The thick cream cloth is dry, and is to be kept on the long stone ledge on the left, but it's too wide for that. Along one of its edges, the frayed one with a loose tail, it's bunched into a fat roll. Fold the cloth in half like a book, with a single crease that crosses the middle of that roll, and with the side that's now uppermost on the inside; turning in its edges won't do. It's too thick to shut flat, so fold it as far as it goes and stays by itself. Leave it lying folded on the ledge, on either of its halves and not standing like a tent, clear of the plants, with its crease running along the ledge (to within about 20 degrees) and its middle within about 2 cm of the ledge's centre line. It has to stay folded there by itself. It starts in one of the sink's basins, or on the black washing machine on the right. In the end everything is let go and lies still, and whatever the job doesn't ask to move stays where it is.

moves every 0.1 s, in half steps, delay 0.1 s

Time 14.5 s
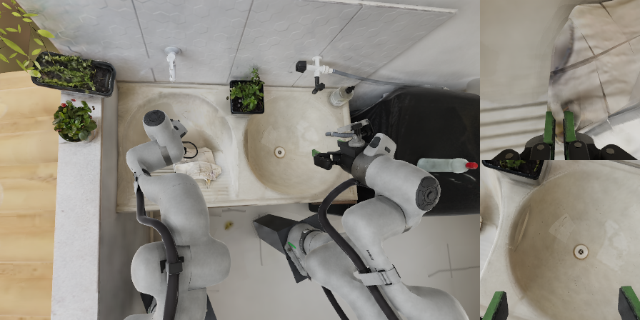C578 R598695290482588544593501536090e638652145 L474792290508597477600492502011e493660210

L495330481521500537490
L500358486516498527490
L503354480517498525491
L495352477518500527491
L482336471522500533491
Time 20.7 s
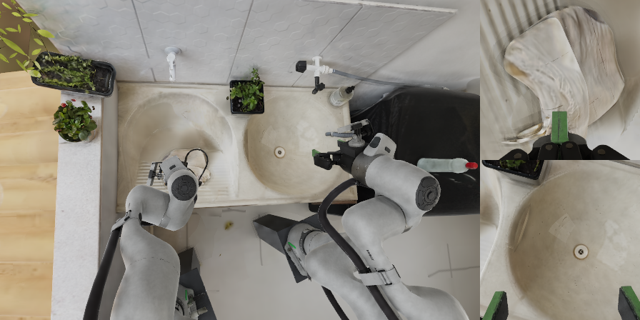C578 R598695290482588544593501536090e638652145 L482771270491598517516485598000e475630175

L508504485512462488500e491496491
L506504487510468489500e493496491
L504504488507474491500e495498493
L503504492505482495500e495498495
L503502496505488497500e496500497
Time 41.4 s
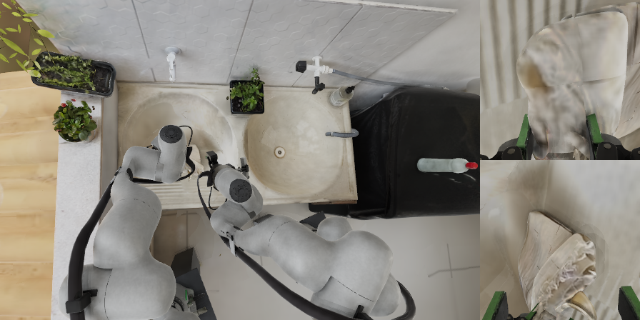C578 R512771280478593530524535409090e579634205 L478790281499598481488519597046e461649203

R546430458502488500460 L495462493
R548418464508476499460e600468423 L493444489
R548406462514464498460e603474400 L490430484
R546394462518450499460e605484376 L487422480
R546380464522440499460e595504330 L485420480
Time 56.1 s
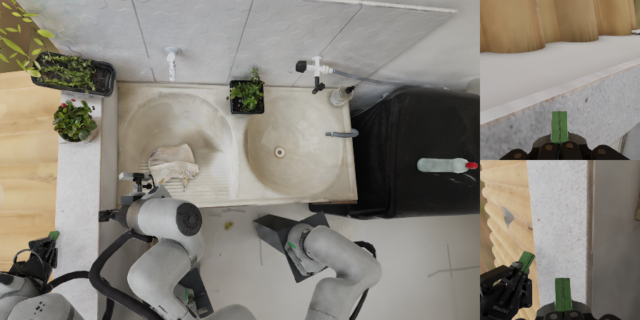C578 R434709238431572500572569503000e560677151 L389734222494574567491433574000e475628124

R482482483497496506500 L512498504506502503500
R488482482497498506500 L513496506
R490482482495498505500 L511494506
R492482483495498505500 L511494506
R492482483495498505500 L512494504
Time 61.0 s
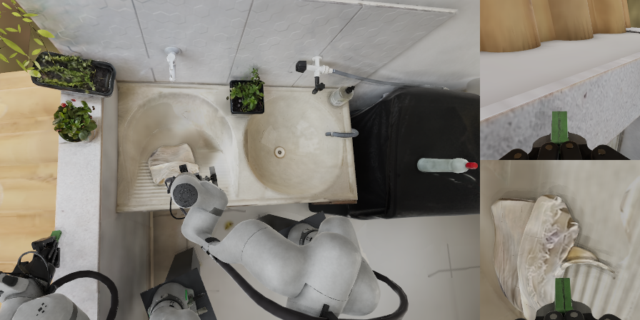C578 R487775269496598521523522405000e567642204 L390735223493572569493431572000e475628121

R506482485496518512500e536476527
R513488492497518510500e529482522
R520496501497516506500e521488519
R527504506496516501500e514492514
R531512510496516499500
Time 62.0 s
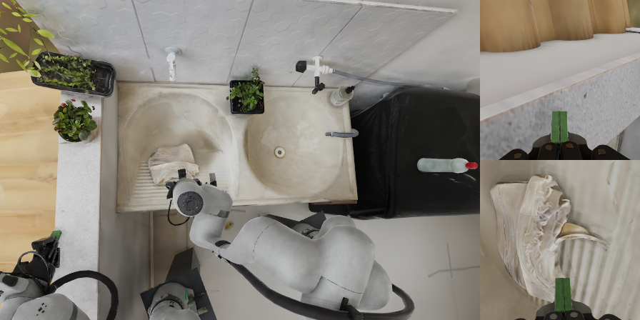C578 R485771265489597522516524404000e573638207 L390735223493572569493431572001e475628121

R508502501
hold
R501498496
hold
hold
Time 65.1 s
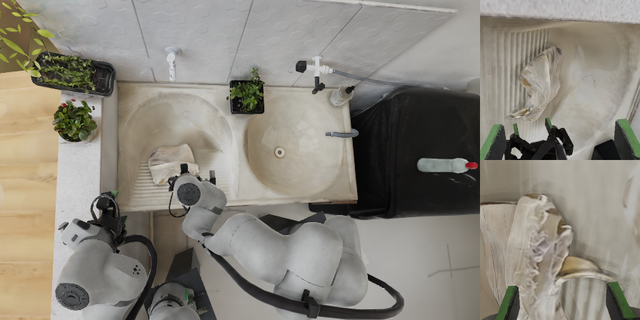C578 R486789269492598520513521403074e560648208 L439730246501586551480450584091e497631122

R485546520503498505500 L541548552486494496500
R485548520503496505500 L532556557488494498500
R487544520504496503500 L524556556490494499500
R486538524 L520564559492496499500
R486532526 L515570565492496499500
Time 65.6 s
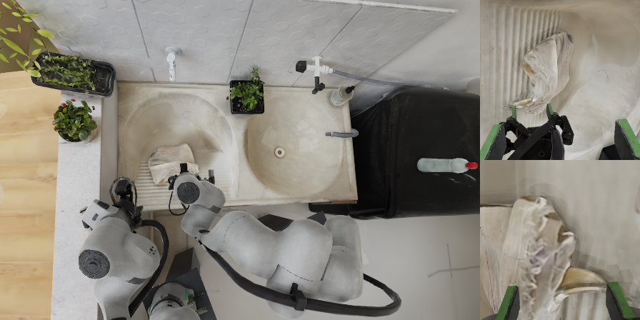C578 R485795271492598520513521403074e556652210 L449738254503590544476458588091e492628133

R486526528 L511570564494494499500
R486524528 L513576566494494497500
R488524529 L510578568494494497500
R488524527 L507574566494496497500
R489522523 L501556553496496499500
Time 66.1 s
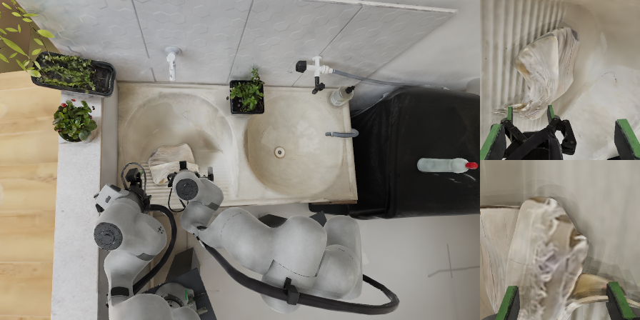C578 R484797274492598520513521403074e554654212 L453751263505592539474463589091e482625151

R490520517503498505460 L497548546496496499500
R490518513503498505460 L494538540
R490516511503498505460 L493532535
R492516511502496502460 L492528531500496502500
R492516511502496502460 L492524527
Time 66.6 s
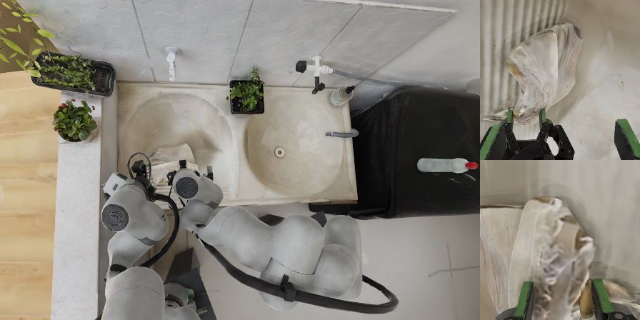C578 R484798275492597521513522403049e554655213 L456759270507593536472467590091e474627163

R497518510502498502460 L491520523
R497518504502498500460 L489518521499498504500
R497516504502500500460 L489516521
R500512502502500498460 L489514521
R500510502 L487512518502496502500
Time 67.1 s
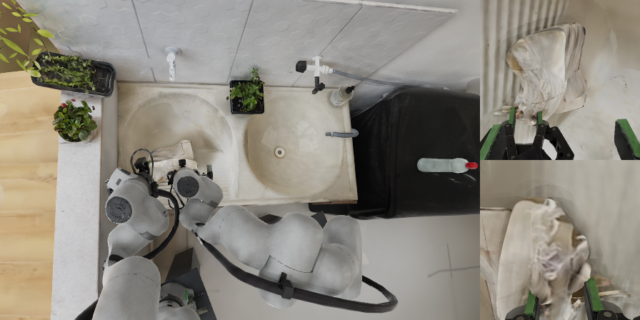C578 R483799276490597521513522403040e553656213 L457763272507593535472468591091e471628168

R500508502 L486508514
R500508500 L484504510
R500506500 L485500508
R500506500 L483498506
R500506500 L483498504
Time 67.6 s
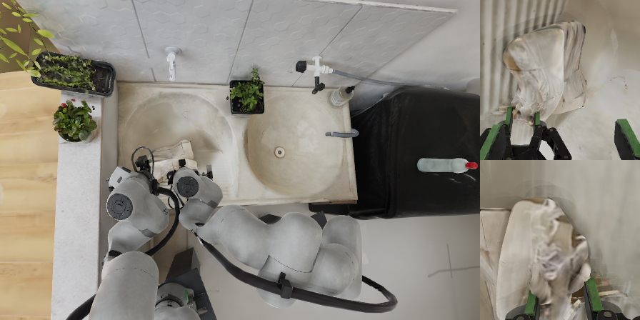C578 R483799276490597521514522404039e553657213 L457765274508594535471469591091e469629171

R500506500 L483498504
R500506500 L486498502
R500506500 L490500501
R500506500 L494500499
R500506500
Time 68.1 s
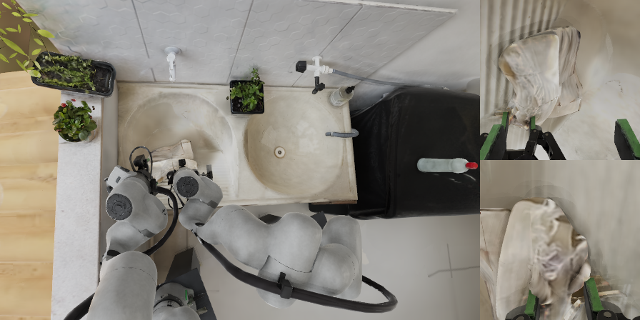C578 R483799276490597521514522404039e553657214 L455765275506593536471467590091e469629171

R500506500
R500506500
R500506500
R500506500
R500506500
R505494507490502501490
R510484512477506503490
R516474518467508505490
R519462521463508505490
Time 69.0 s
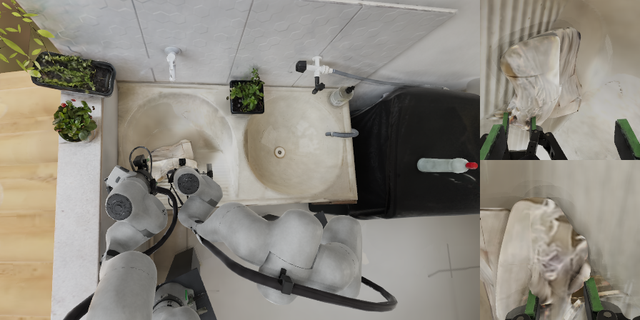C578 R483800277489598517512518402039e554656217 L455765275506593536471467590091e469629171

R525452522461508505490
R526446518459508504463
R523440507459506506473
R518436503459506506482
R518434501459506506488
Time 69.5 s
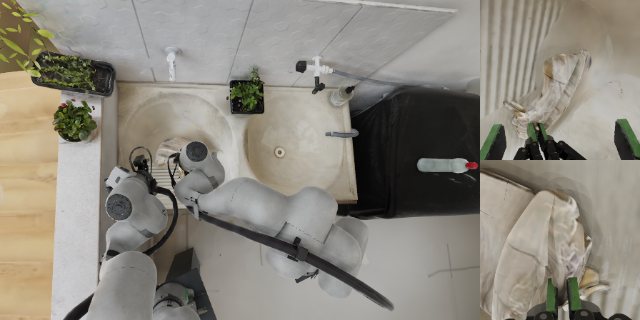C578 R486796283486599497506498400012e560654230 L455765275506593536471467590091e469629171

R520434501459506506488
R515446496469504504488
R511458493481502503490
R506468485490500501490
R503474478494498499490
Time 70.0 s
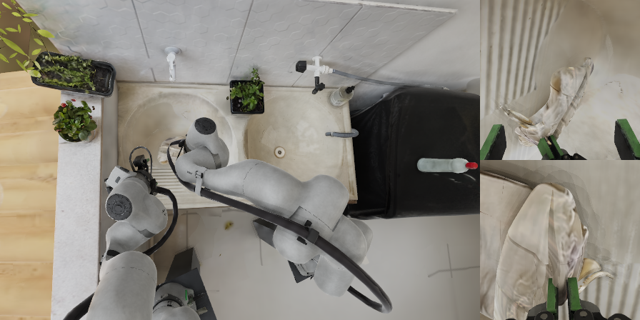C578 R488790286481596478502478402012e566653237 L455765275506593536471467590091e469629171

R505476479
R507476483
R510476487
R509480493
R511488495
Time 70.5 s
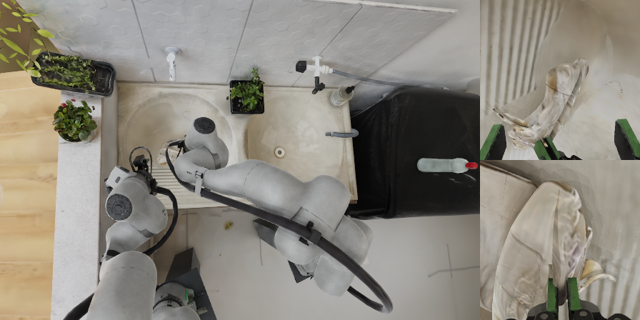C578 R487788284481595476503476403011e567652237 L455765275506593536471467590091e469629171

R512496498
R512502500
R508504499
R504504501
hold
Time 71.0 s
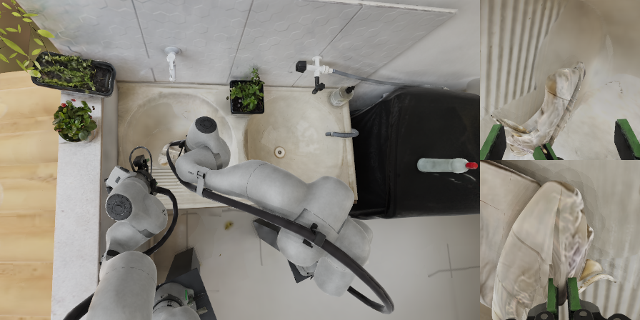C578 R489786284482595475503475403011e568650236 L455765275506593536471467590091e469629171

hold
R498502502
R497502504
R497502504
R497502504
R497502504
R497502504
R497502504
hold
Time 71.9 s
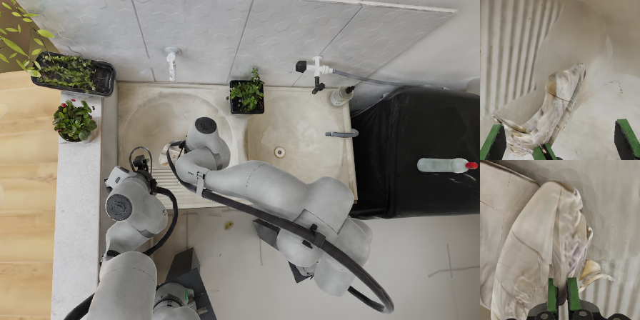C578 R489786283482595475502475403011e568650236 L455765275506593536471467590091e469629171

hold
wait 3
L514524516500514500500
L526546530500526502500
L524546530500524502500
L530562547502530500500
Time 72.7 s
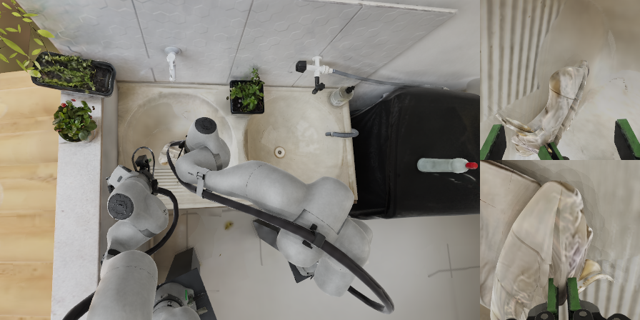C578 R489786284482595476503476403011e568650236 L457766275507593535477467592091e468630173

L532572557502536498500
L525560552502530498500
L526570558502532498500
L527576563504536499500
L521560553504528499500
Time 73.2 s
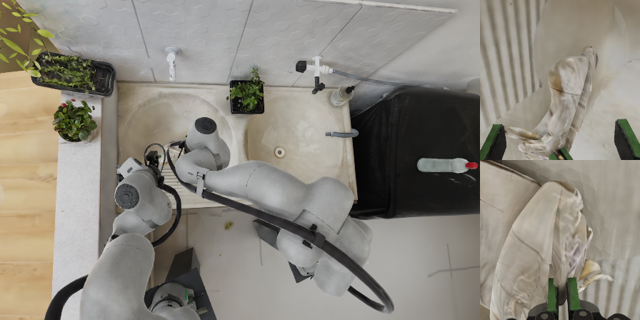C578 R489786284482595476503476403011e568651236 L462775280512594533494467594091e462635182

L519566551505520497500
L517568551503516496500
L515574549503512496500
L515580549502508498500
L507566539
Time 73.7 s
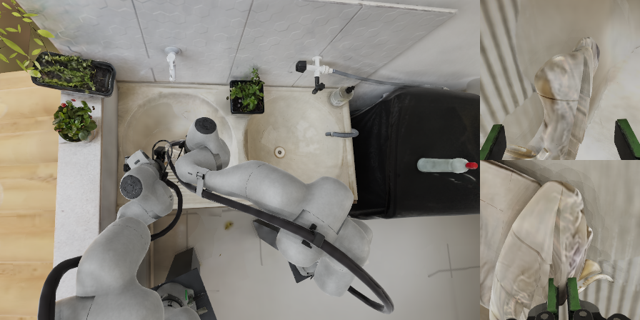C578 R489787284482595476502476403011e567651236 L467785286516593532505467594091e457642192

L503564535
L499558532
L497556532
L494546527
L494542525
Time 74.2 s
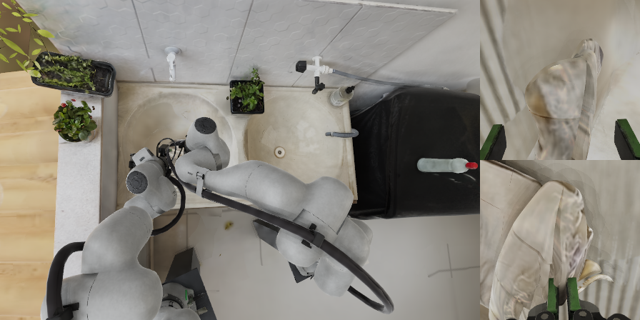C578 R489787284482595476503476403011e567651236 L469793290517593532505466594091e455648199

L495540523
L493538521
L495538520
L493538519
L493538519
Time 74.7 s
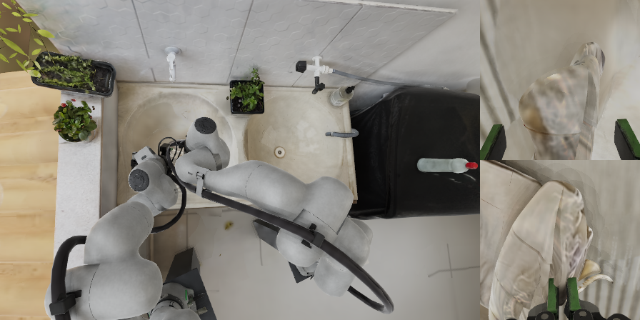C578 R489787284482595476503476403011e567651236 L470797291517593533505466594091e454652203

L493536517
L492530515
L492526513
L490520513
L490518513
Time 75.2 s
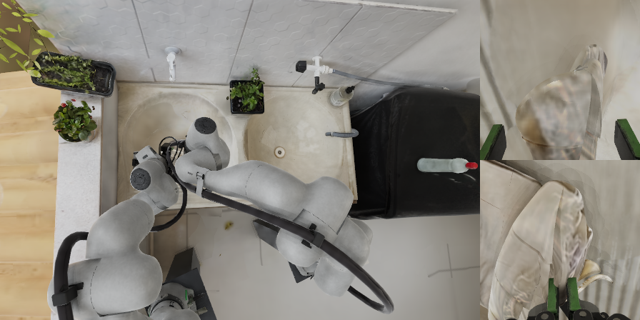C578 R489787284482595476503476403011e567651236 L470800292517593533505466594091e454654205

L490518511
L490518511
L493518509
L495514507
L497508504
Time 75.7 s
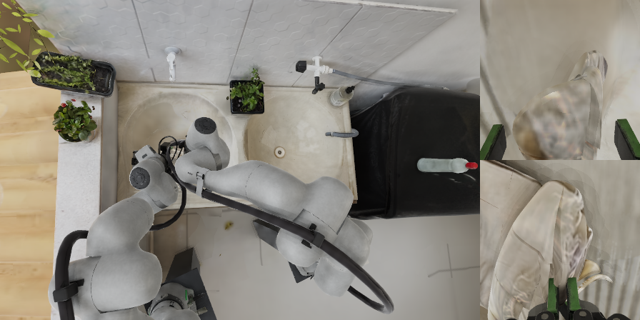C578 R488787284482595476503476403011e567651236 L469801293517593533506466594091e454655206

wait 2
L500494498
L500494498
L500496498
L500496498
L500496498
L500496498
L500496498
L500496498
L502494502500500500460
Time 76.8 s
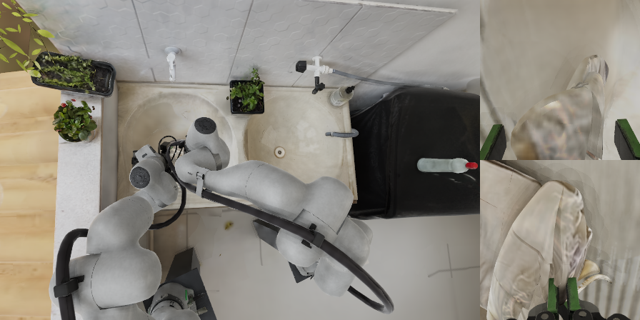C578 R488787284482595476503476403011e567651236 L469803294517593533506466594091e453657207

L501492506500500500460
L503492508500500500460
L502492512500500500460
L503494510498500500460
R499500496 L501496506498498498460
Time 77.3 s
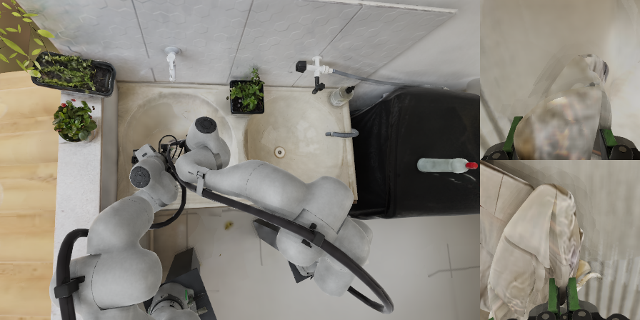C578 R489787284482595476502476403010e568651236 L469802295517593534507465593063e454656207

R497500493 L501498504498498498460
R497500493 L500500502498498498460
R497500495
R499500496
R499500496
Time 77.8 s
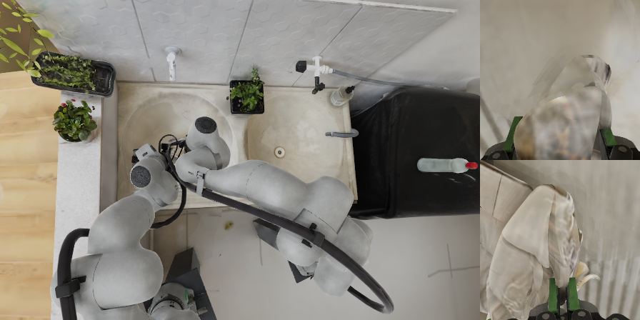C578 R489787284482595476502476403010e568651236 L469801295516593534507465593062e454656207

hold
hold
hold
hold
hold
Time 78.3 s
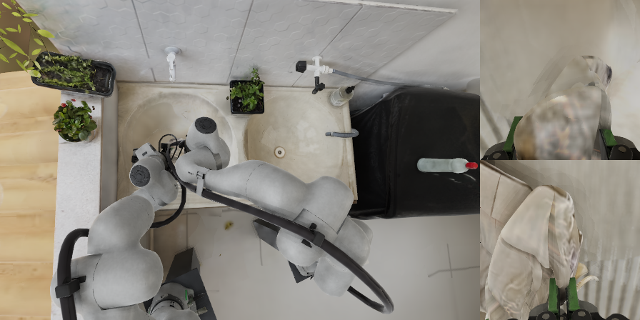C578 R489787284482595476502476403009e568651236 L469801296517593533507465594062e454656207

hold
hold
hold
L502500500500500500460
L502500500500500500460
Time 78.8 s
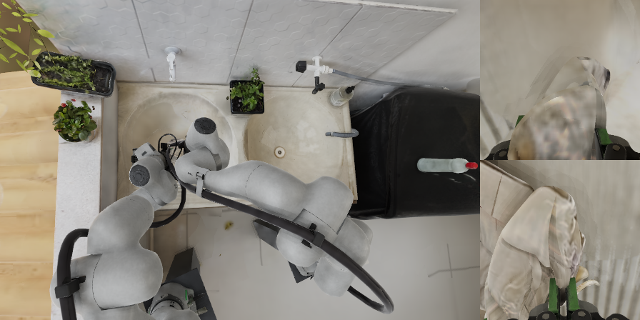C578 R488787283482595476503476403009e567651236 L468801296517593533506465594056e454656207

L504500501500500500460
L504500501500500500460
hold
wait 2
R502498502500500500530
R502498502500500500530
